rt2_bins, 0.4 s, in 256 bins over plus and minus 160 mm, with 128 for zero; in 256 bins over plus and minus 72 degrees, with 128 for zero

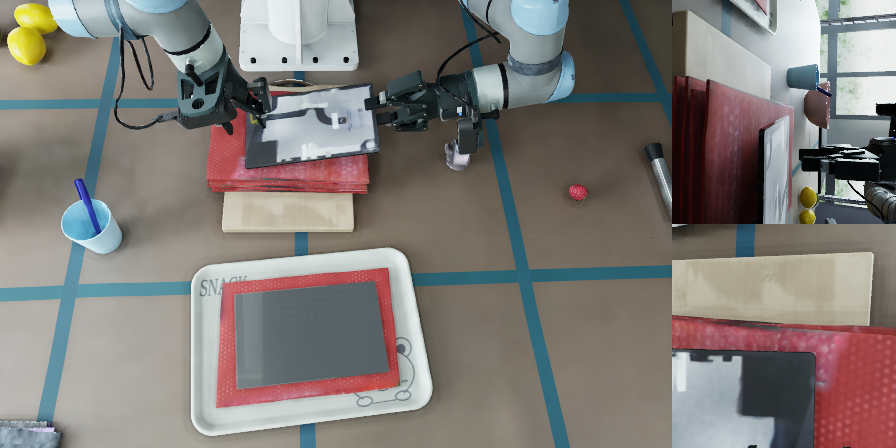R 333 -96 96, 0 26 -97, 0 -97 -26, 60. L 333 127 127, 0 -96 -28, 0 -28 96, 46. Camera 850 2 799, -41 7 -91, 6 100 5

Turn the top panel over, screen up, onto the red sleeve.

0 128 113 135 133 128 128 80 128 130 130 128 128 128 254
